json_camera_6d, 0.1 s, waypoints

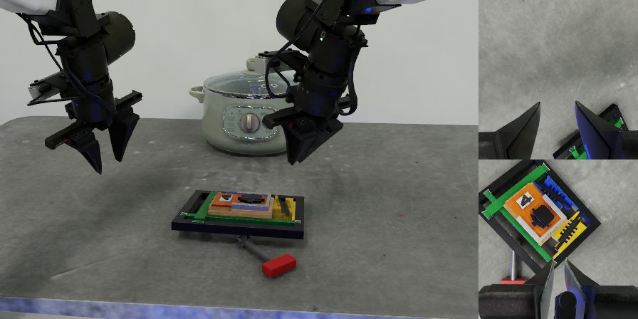R 82 -4 669, -21 78 59, 78 -23 58, 11. L -201 3 718, 2 81 59, 60 -49 64, 36. Camera 368, 0 -93 -37
{"right": {"position": [0.082, -0.004, 0.669], "rotation": [-0.584, -0.586, 0.562, 0.785, -0.229, 0.576], "gripper": 0.011}, "left": {"position": [-0.201, 0.003, 0.718], "rotation": [-0.802, -0.338, 0.492, 0.596, -0.485, 0.639], "gripper": 0.036}}

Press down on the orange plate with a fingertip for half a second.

{"right": {"position": [0.082, -0.003, 0.668], "rotation": [-0.583, -0.586, 0.563, 0.786, -0.230, 0.574], "gripper": 0.070}, "left": {"position": [-0.200, 0.004, 0.718], "rotation": [-0.807, -0.328, 0.492, 0.590, -0.490, 0.642], "gripper": 0.070}}
